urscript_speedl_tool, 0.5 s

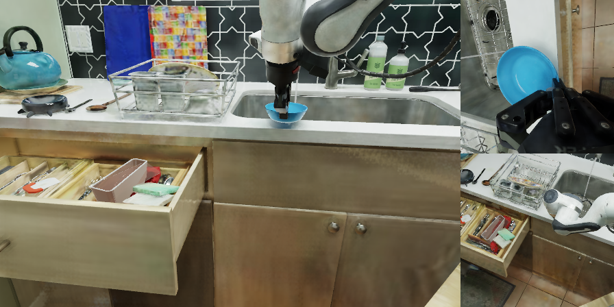R 138 229 799, 15 90 40, -24 43 -87, 3. Camera 271, 0 39 92, 100 0 0

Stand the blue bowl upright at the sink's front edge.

speedl(in_tool([0.000, 0.004, 0.006, 0.01, -0.01, 0.00]), a=5)
rq_move(147)
